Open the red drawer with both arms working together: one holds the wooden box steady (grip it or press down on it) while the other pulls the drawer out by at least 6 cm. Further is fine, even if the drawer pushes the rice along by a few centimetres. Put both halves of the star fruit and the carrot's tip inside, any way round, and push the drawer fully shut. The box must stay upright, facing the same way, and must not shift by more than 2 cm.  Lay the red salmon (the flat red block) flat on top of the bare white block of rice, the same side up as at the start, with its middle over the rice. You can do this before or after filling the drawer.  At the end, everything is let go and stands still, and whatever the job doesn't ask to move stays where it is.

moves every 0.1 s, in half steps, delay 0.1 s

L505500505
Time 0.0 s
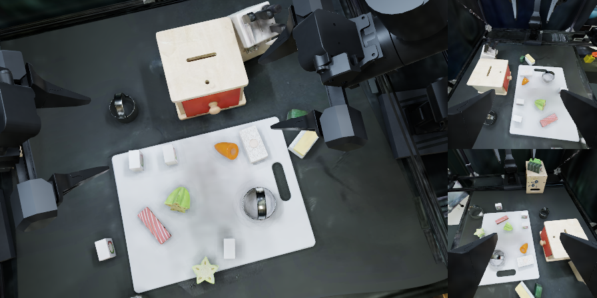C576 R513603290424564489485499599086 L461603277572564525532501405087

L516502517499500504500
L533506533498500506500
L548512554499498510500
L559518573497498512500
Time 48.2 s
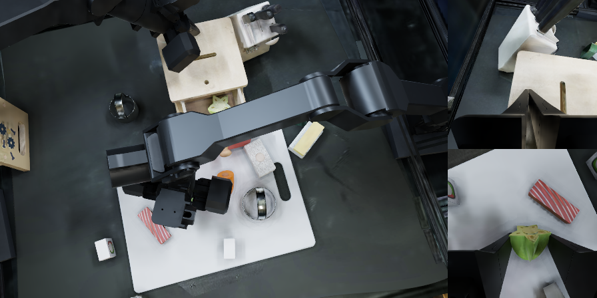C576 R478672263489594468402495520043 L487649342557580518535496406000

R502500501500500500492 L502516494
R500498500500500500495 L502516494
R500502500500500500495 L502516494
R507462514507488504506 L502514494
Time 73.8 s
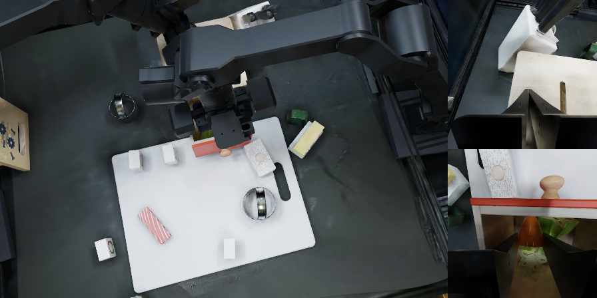C576 R502665304515599497404513474033 L487649342557580518535496407000

L502518494
L502516494
L502518492
L502516494
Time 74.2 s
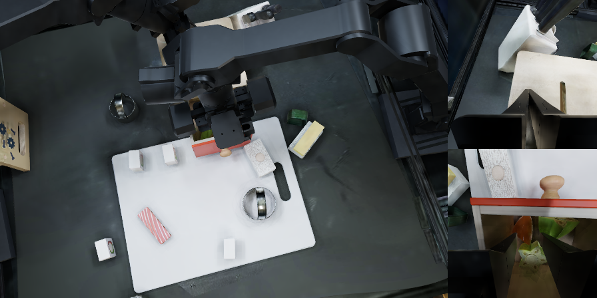C576 R502665304515599497404513474032 L487649342557580518535496407000

R496466493501502504500 L500516494
R493434486502502509500 L502514494
R491416481503502513500 L502516494
R490418483503502513500 L502514494
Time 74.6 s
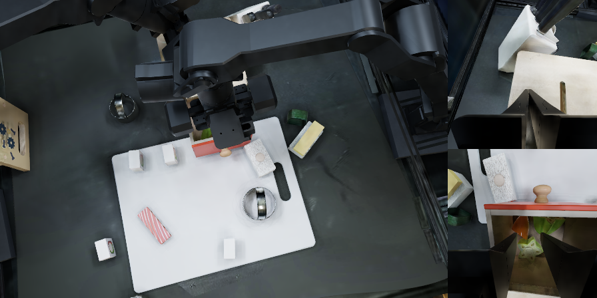C576 R500655302509600498404509475032 L487649342557580518535496407000

R494424451514502516500 L502514494
R498426419526500519500 L502516494
R501458440519500513500 L502516494
R501484482505500503500 L502516494
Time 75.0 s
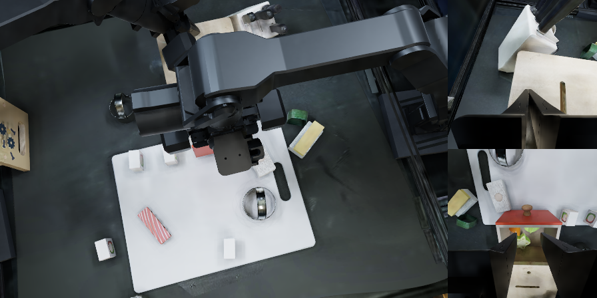C576 R499643291499600509403502475032 L487649342557580518535496407000

R500500506 L502516494
L502516494
L502516494
L502516494
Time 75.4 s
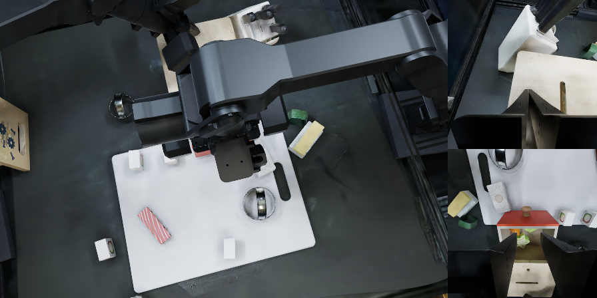C576 R499642291499599510403502476032 L487649342557580518535496407000

L502516492
L502518494
L500516494
L502516494
R502510494502500501477 L502516494
R504520486504500501477 L501514496
R504524485506500502488 L502516494
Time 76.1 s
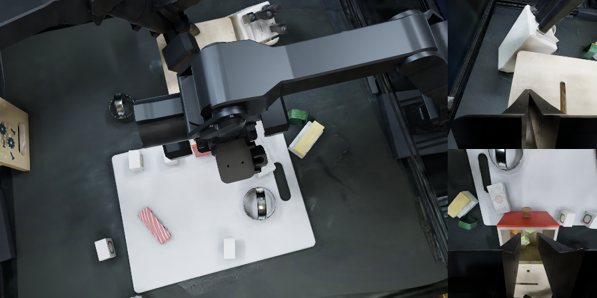C576 R500643290499599510403502475010 L487649342557580518535496407000

R502524484505502503509 L502516494
R502516492 L502516492
R503516490504500501500 L502518492
R504520486506500502500 L502518492
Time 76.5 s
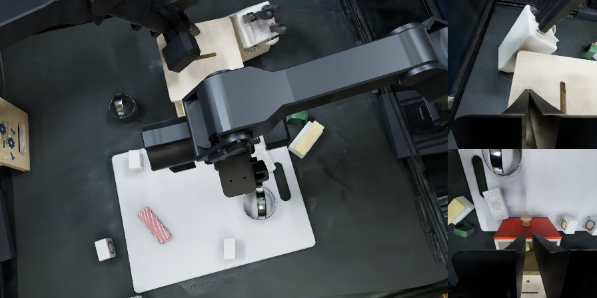C576 R500648287497599513403501476009 L487649342557580518535496407000

R505526483506500502500 L500520494
R503526482506500502500 L500516494
R500516492 L502518492
R502518494 L502516494
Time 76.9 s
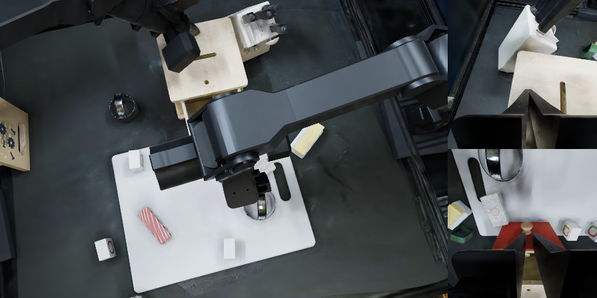C576 R501652284496598517403501475009 L487649342557580518535496406000

R501524496504502501500 L502514494
R502528494506500502500 L502516492
R500530494508500502500 L501516496
R502530494506500502500 L502516494
